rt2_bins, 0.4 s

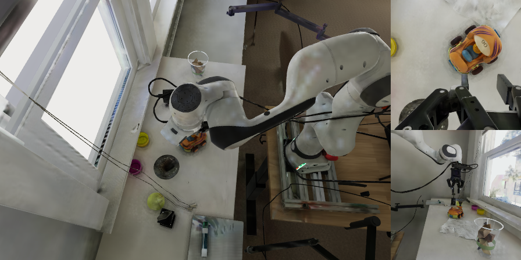R 511 81 169, 1 -22 -97, -99 -13 2, 42. Camera 464 476 974, 3 -45 -89, -100 -6 -1

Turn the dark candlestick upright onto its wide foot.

0 130 184 112 77 114 202 129
